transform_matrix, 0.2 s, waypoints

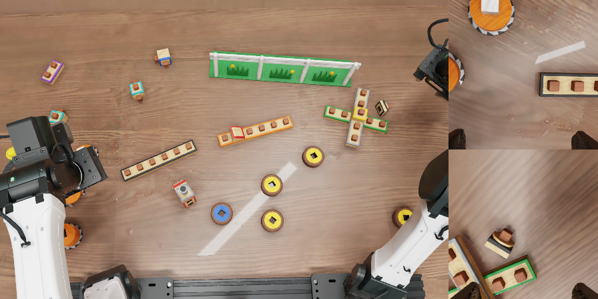R 418 -420 165, 20 -8 -98, -68 -73 -8, 48. L 240 314 164, 37 2 -93, 39 -91 14, 58. Camera 20 38 903, 33 -1 -94, -2 -100 0
right matrix: 0.703 -0.683 0.199 0.418 -0.682 -0.726 -0.084 -0.420 0.202 -0.076 -0.976 0.165; gripper: 0.048
left matrix: 0.839 0.395 0.375 0.240 0.418 -0.908 0.020 0.314 0.348 0.140 -0.927 0.164; gripper: 0.058

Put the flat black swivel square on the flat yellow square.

right matrix: 0.541 -0.828 0.150 0.430 -0.832 -0.552 -0.046 -0.399 0.121 -0.100 -0.988 0.153; gripper: 0.046
left matrix: 0.839 0.394 0.375 0.240 0.418 -0.908 0.019 0.314 0.348 0.140 -0.927 0.165
